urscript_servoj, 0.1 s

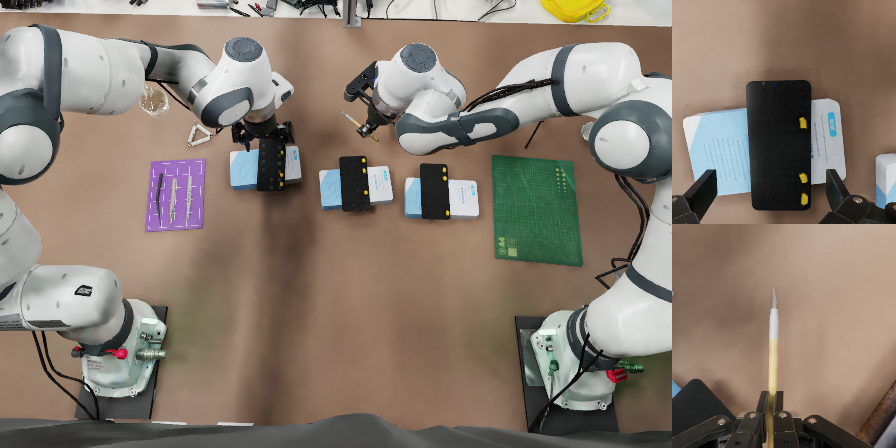R joints 12 41 32 -103 -31 150 10, 526 -44 81, 15 21 -97, 75 -66 -3, 7. L joints 2 19 -37 -126 19 139 -49, 449 219 105, -1 2 -100, 2 -100 -2, 88. Camera -150 25 1118, 36 1 -93, 3 -100 0
servoj([0.2072, 0.7075, 0.5585, -1.7975, -0.5405, 2.6209, 0.1830]) # right
rq_move(234) # right
servoj([0.0307, 0.3248, -0.6472, -2.2075, 0.3255, 2.4286, -0.8633]) # left
rq_move(0) # left

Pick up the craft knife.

servoj([0.1958, 0.6303, 0.5929, -1.8278, -0.5106, 2.5644, 0.1880]) # right
rq_move(255) # right
